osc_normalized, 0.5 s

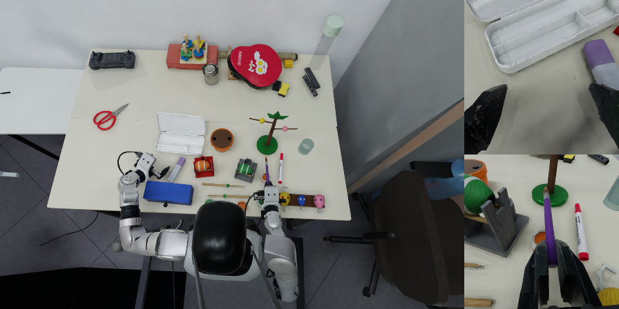R 240 -140 62, 93 6 -37, 9 -99 7, 8. L 312 299 36, 71 -40 -58, -53 -84 -7, 83. Camera -5 -18 1004, 35 2 -94, 6 -100 0

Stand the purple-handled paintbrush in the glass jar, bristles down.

[0.211, -0.252, 0.120, -0.438, 0.032, 0.327, 1.00, 0.000, 0.000, 0.000, 0.000, 0.000, 0.000, -1.00]
